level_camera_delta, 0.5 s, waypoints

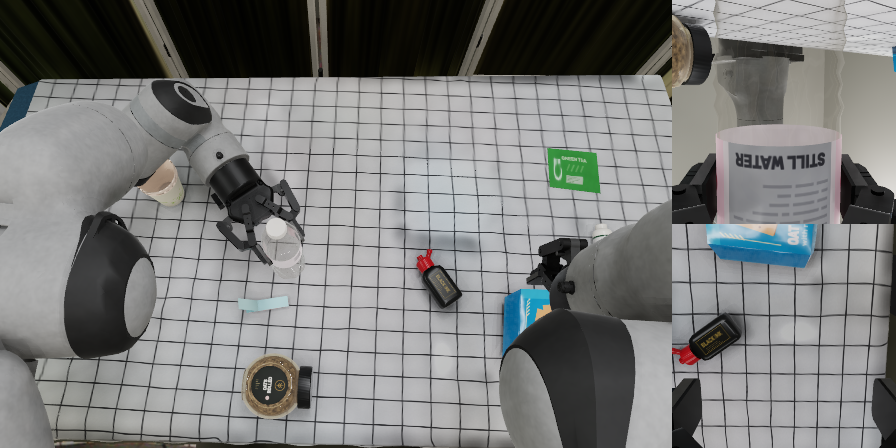R 228 548 81, -2 100 0, -5 0 -100, 85. L -92 748 233, 59 14 -79, 80 0 60, 54. Camera 862, 0 94 34, 100 0 0

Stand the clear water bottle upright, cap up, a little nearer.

L502500500500500501467
